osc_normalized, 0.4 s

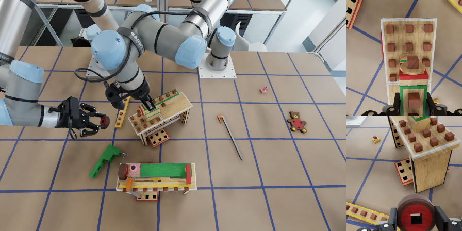R 537 -245 173, -26 67 -69, 96 25 -13, 51. L 508 -37 265, -13 23 -96, -86 -51 0, 32. Camera 869 24 809, -50 5 -87, 2 100 4

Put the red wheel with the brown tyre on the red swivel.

[0.057, 0.229, 0.172, 0.397, 0.102, 0.118, 0.74, 0.000, 0.000, 0.000, 0.000, 0.000, 0.000, 1.00]
